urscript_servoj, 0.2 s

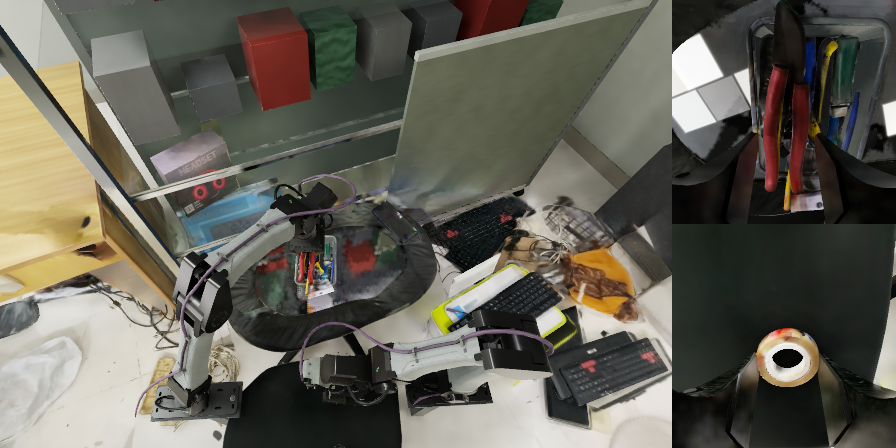R joints 87 80 32 -16 1 2, 15 -54 397, 4 43 -90, 100 -9 0, 48. L joints -41 119 108 -62 -14 -37, 345 36 517, 37 0 -93, -4 -100 -1, 46. Camera -150 -11 1383, 56 -4 -83, -5 -100 1
servoj([1.5153, 1.4049, 0.5640, -0.2871, 0.0195, 0.0325]) # right
rq_move(115) # right
servoj([-0.7167, 2.0734, 1.8805, -1.0882, -0.2429, -0.6432]) # left
rq_move(120) # left

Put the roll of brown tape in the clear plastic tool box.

servoj([1.5081, 1.3986, 0.5739, -0.3119, 0.0108, 0.0286]) # right
rq_move(245) # right
servoj([-0.7108, 1.9312, 1.7528, -1.0250, -0.3361, -0.5678]) # left
rq_move(124) # left
